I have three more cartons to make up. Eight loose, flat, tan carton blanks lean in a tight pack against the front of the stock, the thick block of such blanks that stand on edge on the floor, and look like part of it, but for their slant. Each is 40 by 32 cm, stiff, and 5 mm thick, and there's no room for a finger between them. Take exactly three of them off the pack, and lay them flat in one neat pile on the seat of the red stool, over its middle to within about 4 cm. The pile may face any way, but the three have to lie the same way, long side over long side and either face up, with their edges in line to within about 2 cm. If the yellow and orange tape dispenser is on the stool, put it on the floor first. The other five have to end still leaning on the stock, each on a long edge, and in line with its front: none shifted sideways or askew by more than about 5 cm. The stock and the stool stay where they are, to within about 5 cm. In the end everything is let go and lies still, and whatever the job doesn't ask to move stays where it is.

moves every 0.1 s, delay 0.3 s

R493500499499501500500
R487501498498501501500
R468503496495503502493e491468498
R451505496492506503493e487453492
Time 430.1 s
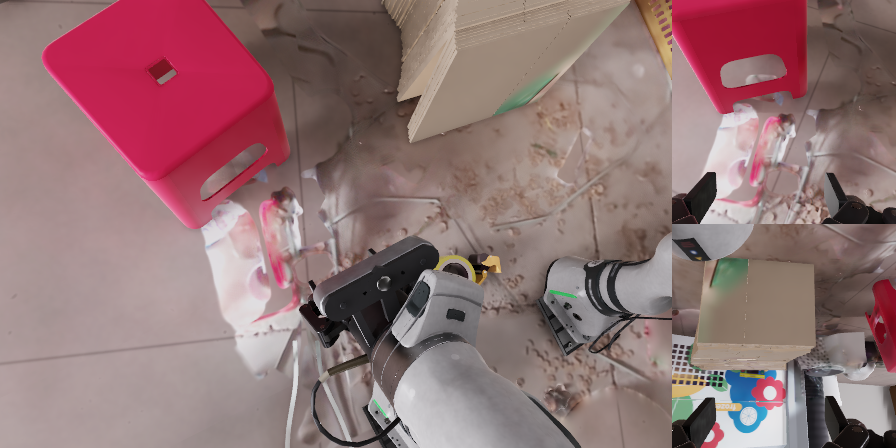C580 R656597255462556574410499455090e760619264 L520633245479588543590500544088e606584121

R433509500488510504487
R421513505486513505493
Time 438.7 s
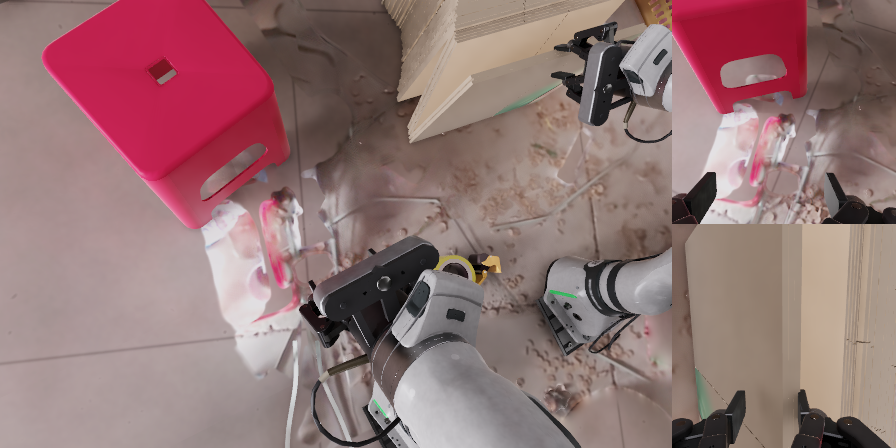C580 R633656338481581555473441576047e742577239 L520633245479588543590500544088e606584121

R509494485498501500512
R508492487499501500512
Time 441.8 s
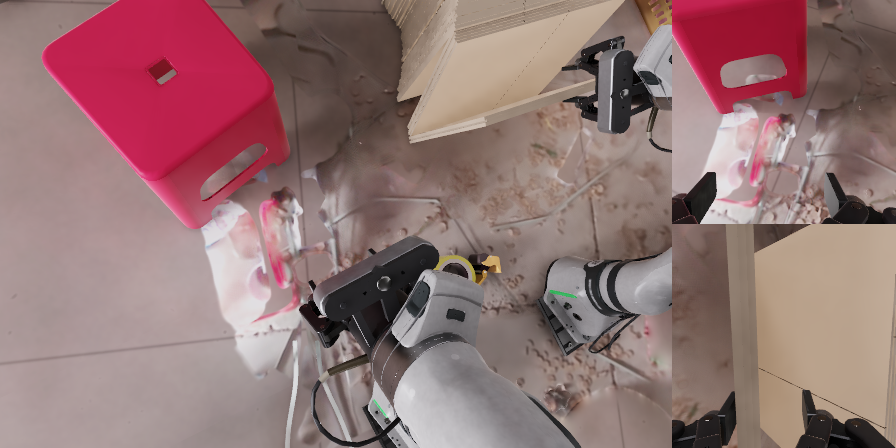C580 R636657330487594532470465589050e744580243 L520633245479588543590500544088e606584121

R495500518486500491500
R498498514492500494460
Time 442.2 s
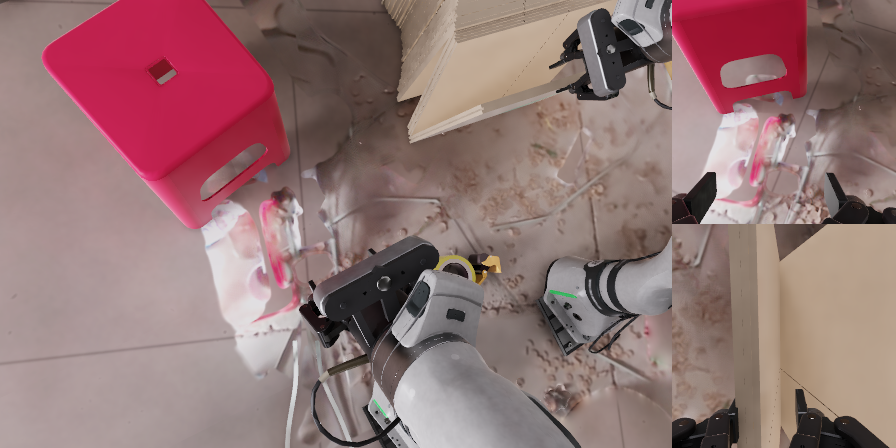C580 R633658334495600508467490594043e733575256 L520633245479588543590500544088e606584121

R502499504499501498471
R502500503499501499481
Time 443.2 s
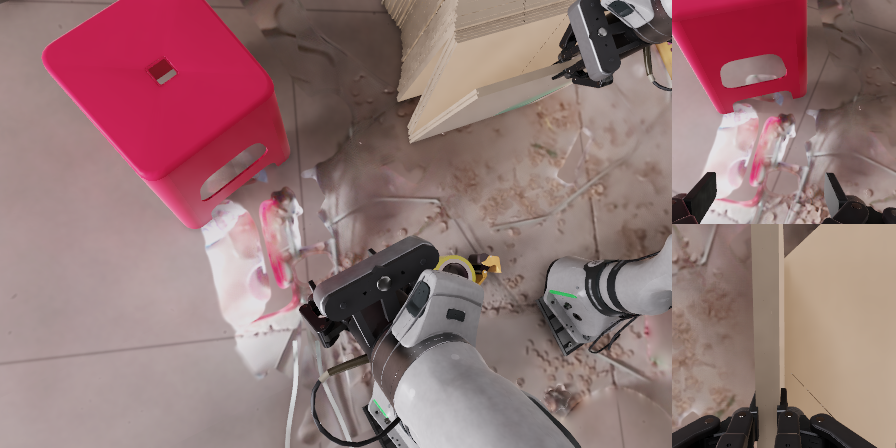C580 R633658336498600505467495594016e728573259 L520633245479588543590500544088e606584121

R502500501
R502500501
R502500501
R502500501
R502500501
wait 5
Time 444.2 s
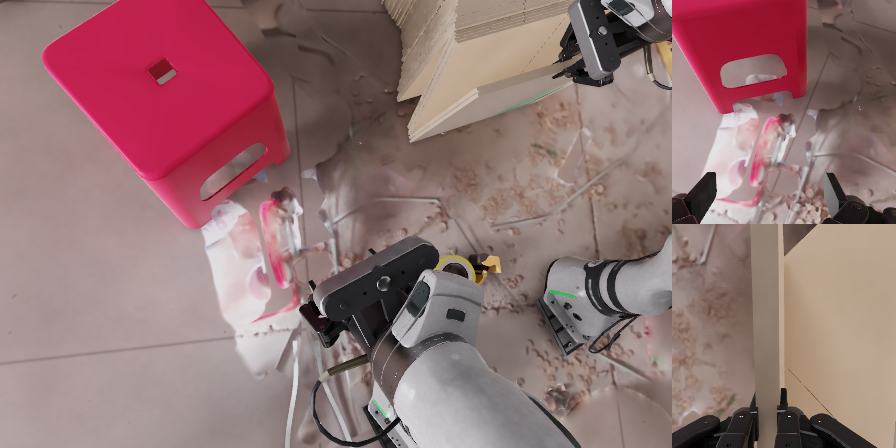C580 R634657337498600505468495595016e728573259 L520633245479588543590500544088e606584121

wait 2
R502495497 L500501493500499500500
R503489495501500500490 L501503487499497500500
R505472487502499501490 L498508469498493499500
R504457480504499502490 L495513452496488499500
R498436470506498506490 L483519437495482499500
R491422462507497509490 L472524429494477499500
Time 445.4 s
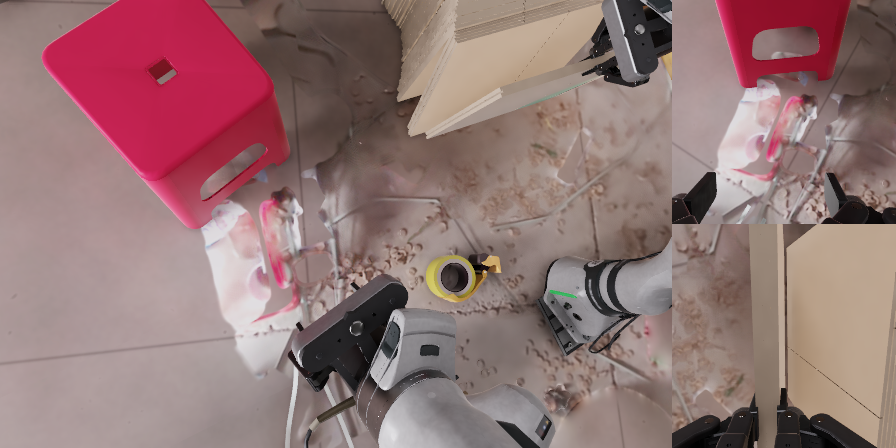C580 R637639329502599512468490594016e733573251 L512639227474591532580501560088e616589124

R473413455509495513490 L430534451493475495500
R470414455509495513490 L431533447493475493500
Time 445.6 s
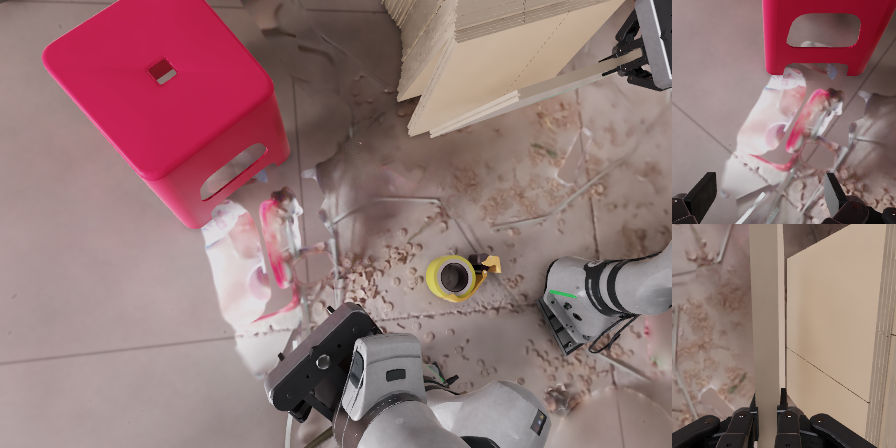C580 R636628324499599516467485593016e736574248 L504643218471592526571502570088e619586129

R465416456510495512490 L440529446493477493500
R460417456511495512490 L448525446494479494500
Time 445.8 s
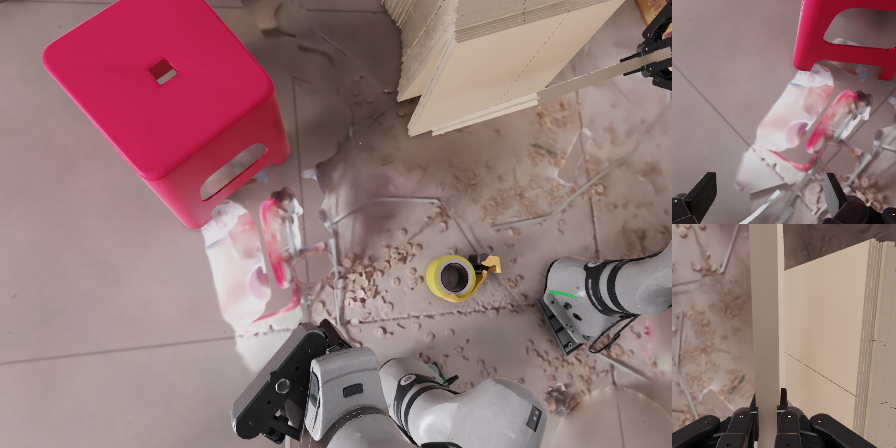C580 R633616318495598521466479592016e738575246 L495648212470593520563503578088e617580136

R454419456512494512490 L462518456495484496500
R448421457512494512490 L473512465496488498500
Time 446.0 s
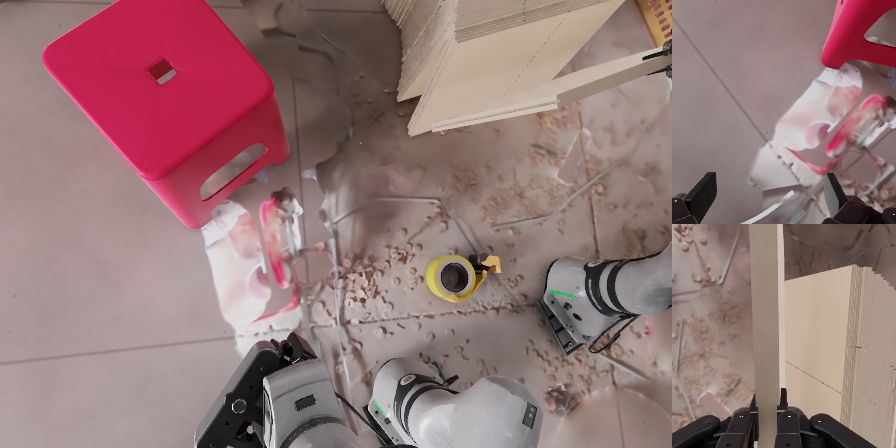C580 R629605313491596526466472590016e738575244 L486653204472595514553503585088e613573143

R441425459513494512490 L483505479497492499500
R435429461514494512490 L489500488498495500500
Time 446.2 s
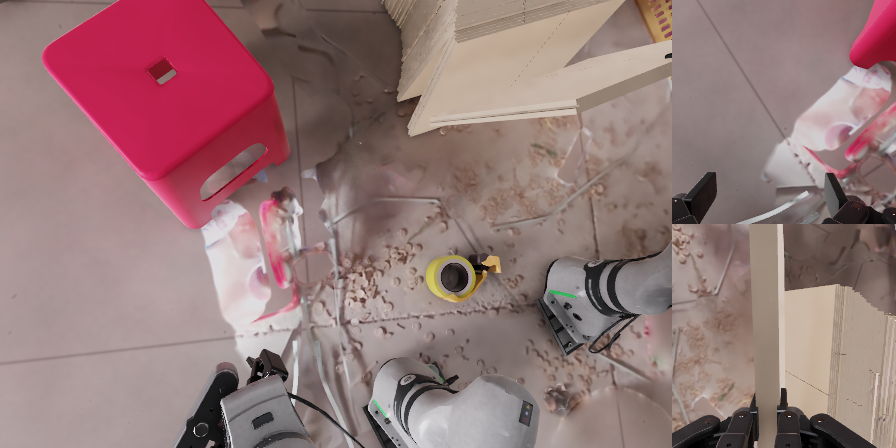C580 R624595307486594532465465587016e737574243 L480657197474596509546504589088e608568149

R427434464516494513490 L492498493499497501500
R420437467517493514490 L494497494499497502500
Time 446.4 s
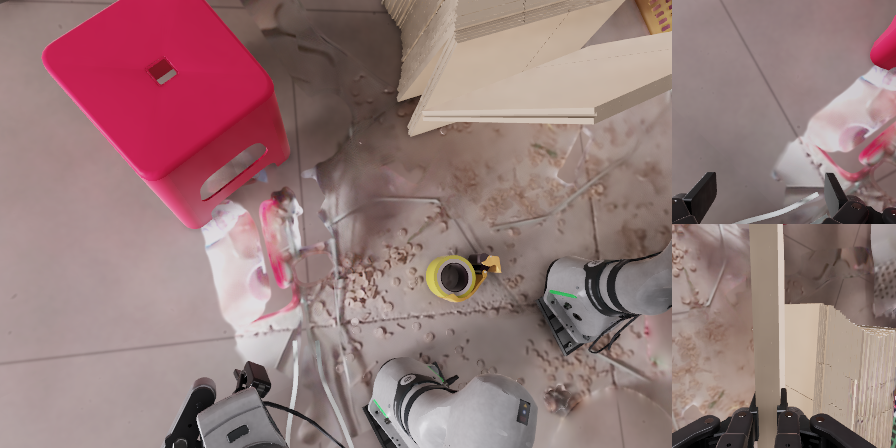C580 R616584300481590539465457583016e733571243 L478659193476597507542504591088e604566151

R414443472519493515490 L495497494499498502500
R411448474520493515490 L495497494
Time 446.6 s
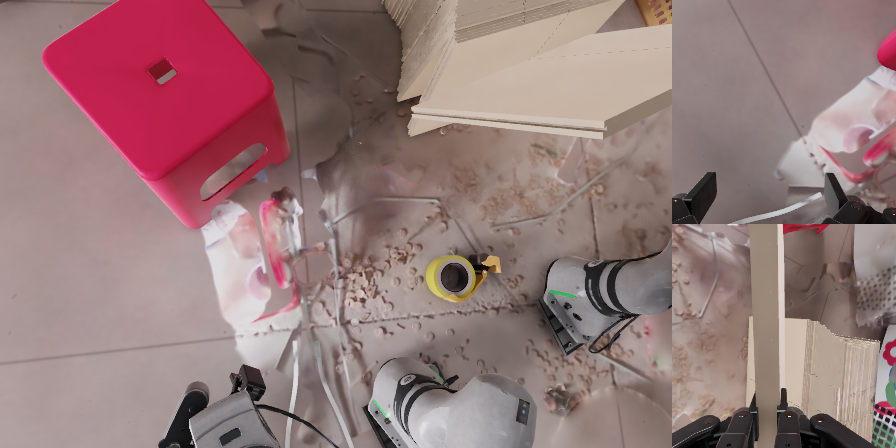C580 R610578296477588543465452581016e730569242 L477659193476597506542504591088e604565152

R408456477520493515490 L496497496
R407462478520493515490 L497498497
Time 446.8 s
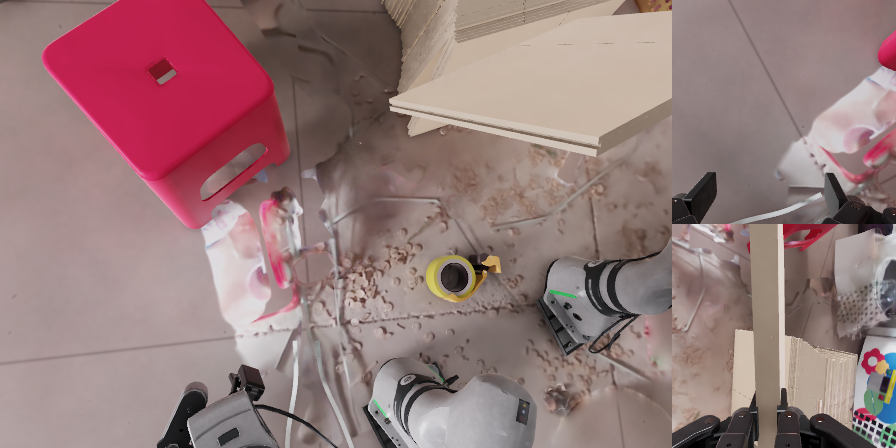C580 R599572292472583549466444575016e725566241 L477659193475597506541505591088e604565152

R405470481520493515490 L498499499
R404475483520493515490
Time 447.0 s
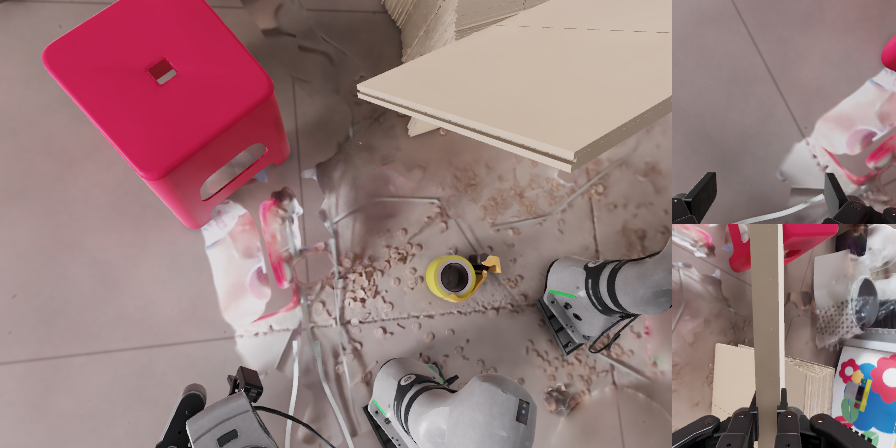C580 R587568290467576556467435569016e719563240 L476659192475597505540506591088e604565152

R404482485519492515490
R404487486519492514490
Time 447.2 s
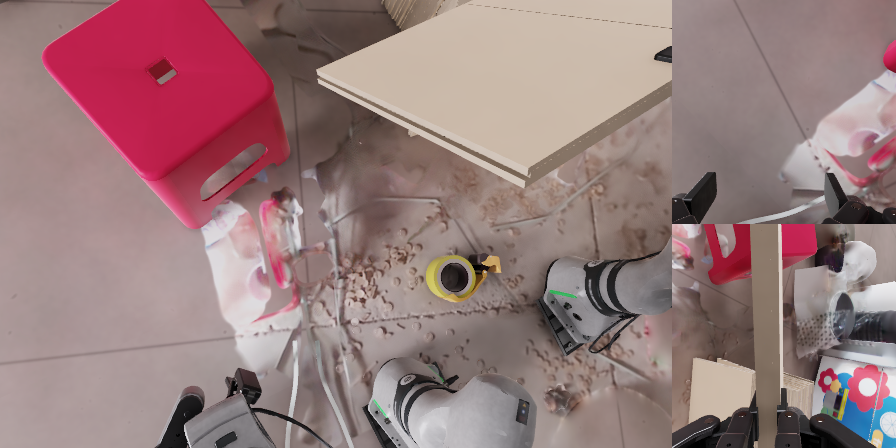C580 R574566288463569562469428562016e712561238 L476658192474596505540506591088e604565152

R405493489518492514490
R406497491518492514490
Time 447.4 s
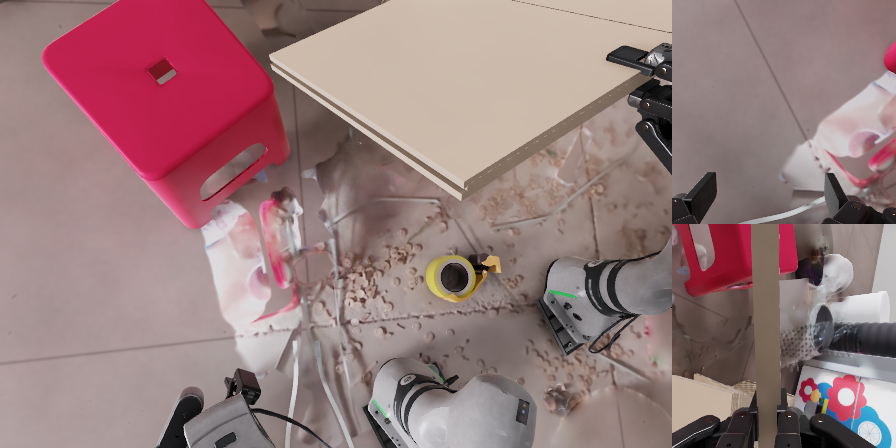C580 R561567287458561567472421555016e705559237 L476658192474596505540506592088e604565152

R407502494517492513490
R408505495516492513490
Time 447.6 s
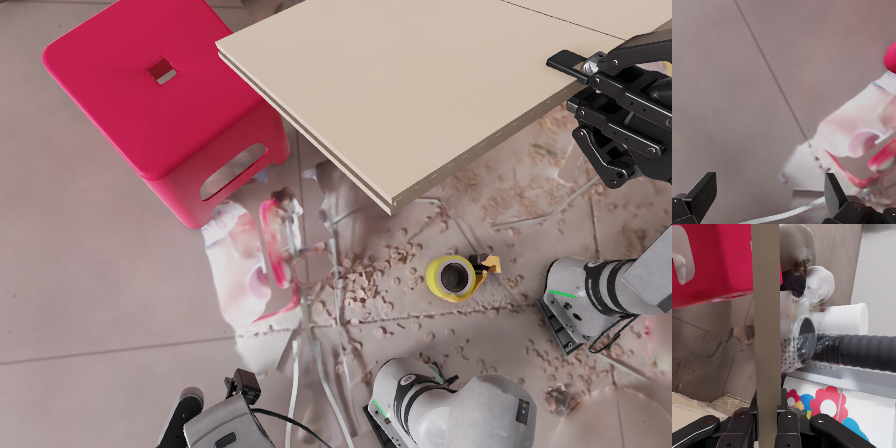C580 R545570287453551572475414545016e695557235 L476658192474596505540506592088e604565152

R409509495515492513490
R409511496515492512490
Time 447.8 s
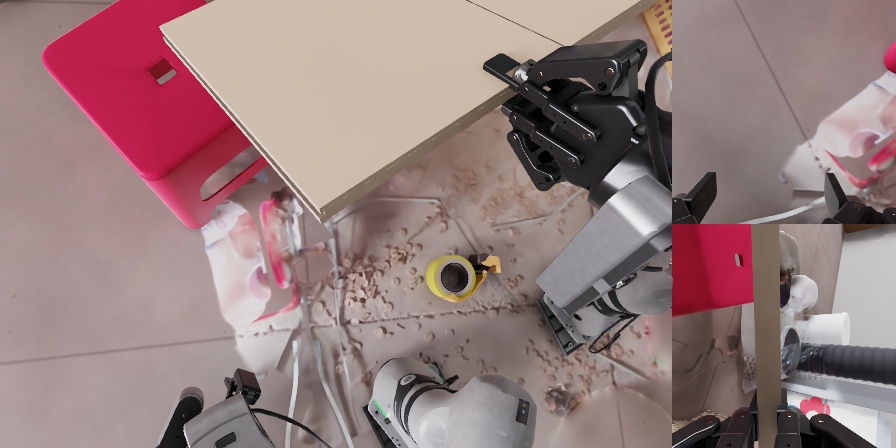C580 R533574288450543575478410537016e685557234 L476658192474596505540506592088e604565152

R411514496514492512490
R412516497513492511490
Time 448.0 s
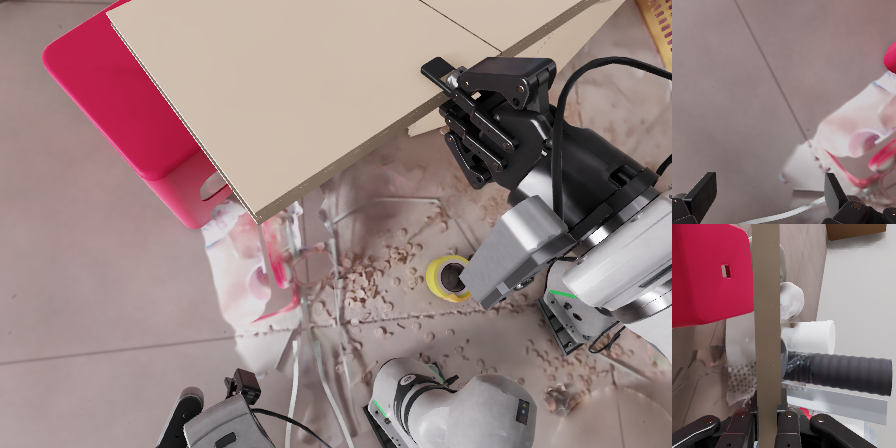C580 R525578289448538577480407532017e678557233 L476658192474596505540506592088e604565152

R416516497512492511490
R420516497511492510490
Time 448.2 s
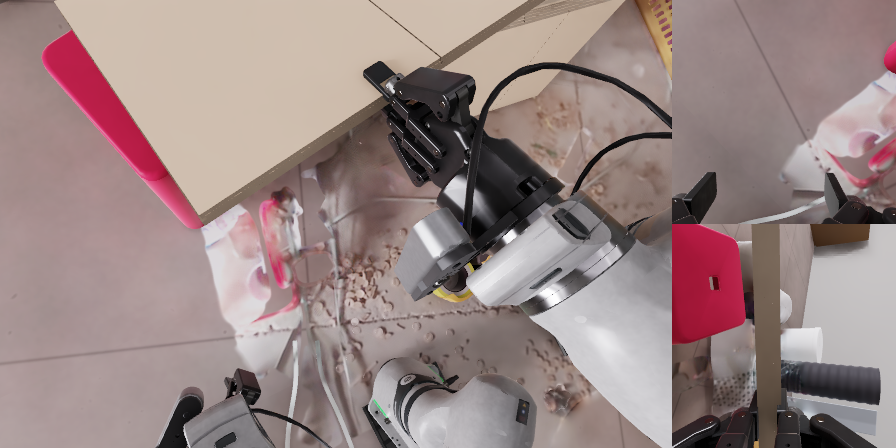C580 R514584290446530578483405525017e668559232 L476658192474596505540506592088e604565152

R428513496510492509490
R435510495509492509490
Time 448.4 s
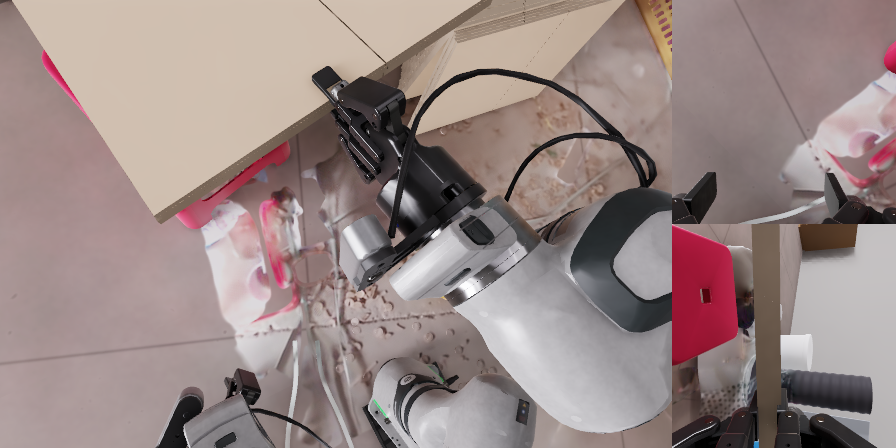C580 R503591292444524579486403519017e658563232 L476658192474596505540506592088e604565152

R445505494507493508490 Le499501495
R453502492505493507490 Le499501495
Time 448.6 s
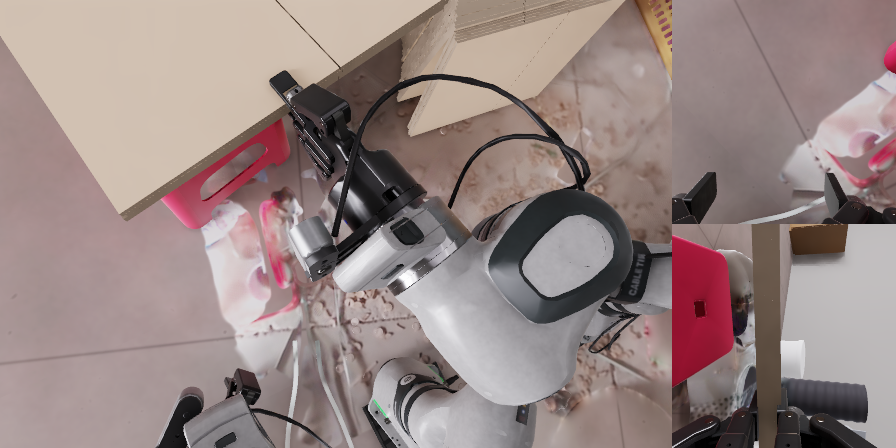C580 R492599294442518580488402513017e646569232 L476658192474596505540506592088e604565152

R464497490504494506490
R471494489503494505490 L501500502
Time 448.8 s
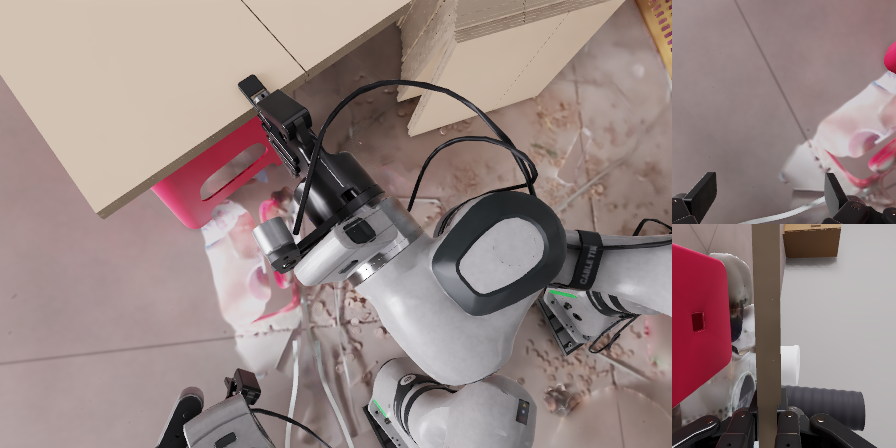C580 R487603295441515580490401511017e641572232 L476658192474596505540506591088e604565152

R479489487502494504490 L501500503
R484485487502494504490 L501500502
